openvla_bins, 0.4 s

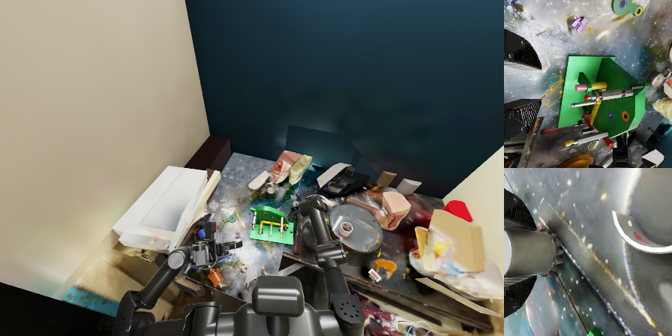R 301 266 1363, -32 27 91, -85 34 -41, 54. L -76 394 1030, 58 13 81, 81 -24 -54, 35. Camera 1192, 0 -70 -71

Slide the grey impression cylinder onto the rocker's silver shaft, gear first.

127 116 116 128 128 128 33 128 128 128 128 128 128 88
